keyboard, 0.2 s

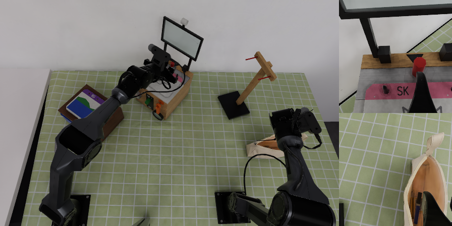R 490 672 247, 58 81 10, 17 0 -98, 23. L 49 627 513, 54 48 69, 80 -3 -60, 34. Camera 851, 7 90 44, 100 -7 0

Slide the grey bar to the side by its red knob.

-
